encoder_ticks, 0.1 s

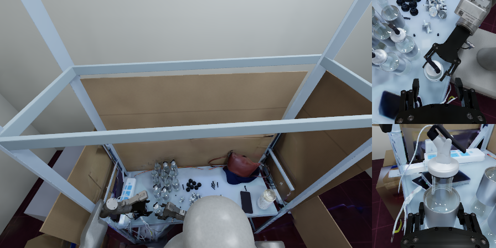R joints 8 1 -57 -83 2 11 19, 300 265 72, 27 92 -27, 96 -29 0, 52. L joints 69 68 -63 -118 -35 20 -68, 285 309 201, 24 -62 -75, -93 -36 0, 59. Camera -47 78 1229, 71 -1 -71, -4 -100 -2
2143,2062,1399,1107,2076,2173,2262,52,2837,2827,1330,704,1649,2279,1271,59

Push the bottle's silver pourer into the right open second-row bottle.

2156,2062,1381,1121,2091,2164,2248,12,2842,2820,1335,701,1654,2272,1272,58
